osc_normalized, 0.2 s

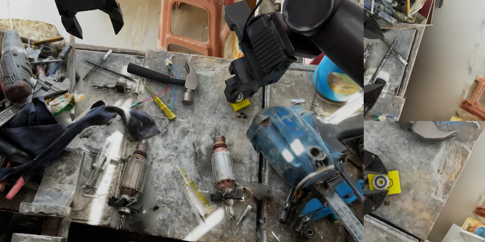R 516 -63 34, 8 5 -100, 50 -87 0, 26. L 570 284 128, 7 3 -100, 33 -94 -1, 74. Camera 155 12 725, 36 7 -93, 18 -98 0

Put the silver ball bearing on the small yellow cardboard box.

[0.010, -0.010, -0.030, 0.000, 0.000, 0.000, 1.00, 0.000, 0.000, 0.000, 0.000, 0.000, 0.000, -0.45]
